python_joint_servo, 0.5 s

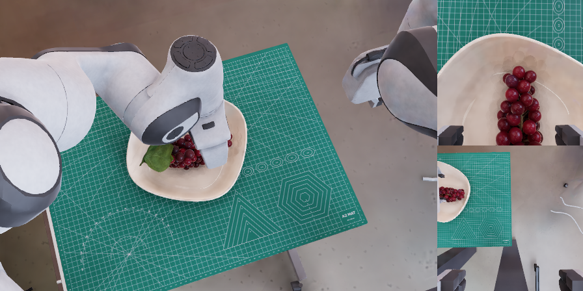R joints -1 -38 0 -159 0 119 45, 324 -252 392, -4 -1 -100, -1 -100 1, 78. L joints 21 50 -43 -120 62 145 68, 489 7 94, 1 -1 -100, -100 -1 -1, 78. Camera 55 114 1067, 37 -12 -92, -31 -95 0
right.servo_j([-0.012, -0.658, 0.007, -2.770, -0.001, 2.075, 0.791])
right.gripper.move(0.078)
left.servo_j([0.368, 0.867, -0.748, -2.097, 1.086, 2.532, 1.179])
left.gripper.move(0.078)

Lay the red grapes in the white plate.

left.servo_j([0.473, 0.744, -0.862, -2.186, 0.968, 2.465, 1.272])
